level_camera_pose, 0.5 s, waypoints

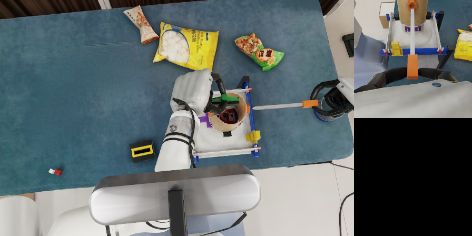R 361 776 219, -76 65 -7, -8 2 100, 15, tips 2 102 115, -13 118 145, -18 69 92, -34 75 80, -50 77 69. L 107 657 197, 78 63 1, -4 3 100, 12, tips -3 101 113, 16 115 143, 21 69 88, 37 74 78, 53 78 69. Camera 1119, 0 97 23, 100 0 0
R590694305424565493492502600015t500500500i500500500m500500500r500500500l500500500 L527664299578563501496503600012t500500500i500500500m500500500r500500500l500500500

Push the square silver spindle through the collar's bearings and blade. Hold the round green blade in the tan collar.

R590694305424565493493502600000 L534672300577564506491501600000
